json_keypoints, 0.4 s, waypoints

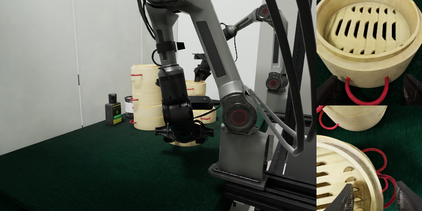R 379 -373 143, 39 -6 -92, -14 -99 0, 43. L 193 159 33, 33 -75 -57, -91 -41 2, 64. Camera -106 773 289, 53 -82 -22, -84 -54 0
{"right": {"points": [331.6, -366.0, 253.2, 383.0, -342.0, 142.9, 374.1, -404.4, 143.1]}, "left": {"points": [153.9, 249.9, 101.5, 154.8, 142.2, 33.9, 231.2, 176.6, 32.2]}}

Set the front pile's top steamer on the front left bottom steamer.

{"right": {"points": [330.9, -365.3, 248.1, 380.3, -362.6, 138.3, 377.5, -382.4, 138.4]}, "left": {"points": [158.4, 248.4, 98.6, 178.5, 149.8, 30.1, 216.9, 166.7, 29.8]}}
